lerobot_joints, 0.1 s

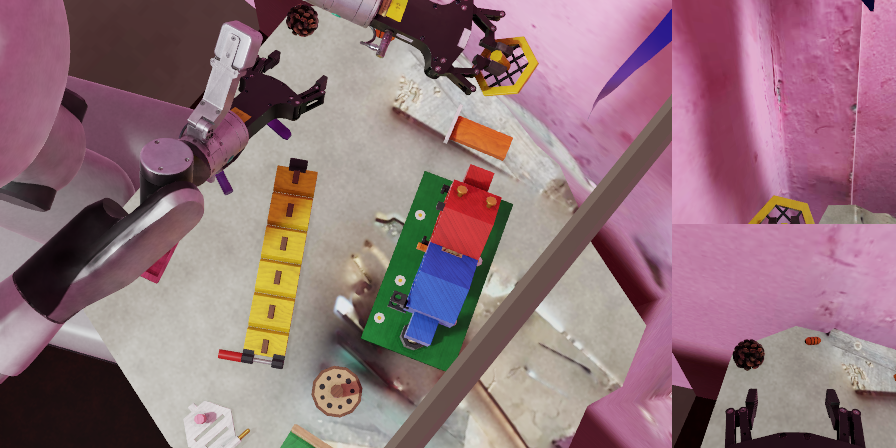R joints 7 12 -54 -109 -11 39 23, 286 183 83, 33 80 -51, 95 -26 19, 65. L joints -17 37 22 -130 -58 41 47, 513 188 318, 97 -7 -22, -8 -100 -2, 13. Camera 459 -202 1343, -5 17 -98, 96 29 0
{"right_j1.pos": 7.3, "right_j2.pos": 12.3, "right_j3.pos": -53.8, "right_j4.pos": -109.3, "right_j5.pos": -11.0, "right_j6.pos": 38.6, "right_j7.pos": 23.3, "right_grip.pos": 94, "left_j1.pos": -17.2, "left_j2.pos": 36.9, "left_j3.pos": 22.4, "left_j4.pos": -129.6, "left_j5.pos": -58.3, "left_j6.pos": 41.2, "left_j7.pos": 47.0, "left_grip.pos": 18}

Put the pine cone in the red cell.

{"right_j1.pos": 9.1, "right_j2.pos": 10.3, "right_j3.pos": -54.3, "right_j4.pos": -106.5, "right_j5.pos": -9.7, "right_j6.pos": 38.6, "right_j7.pos": 25.6, "right_grip.pos": 88, "left_j1.pos": -17.2, "left_j2.pos": 36.9, "left_j3.pos": 22.4, "left_j4.pos": -129.6, "left_j5.pos": -58.3, "left_j6.pos": 41.2, "left_j7.pos": 47.0, "left_grip.pos": 0}
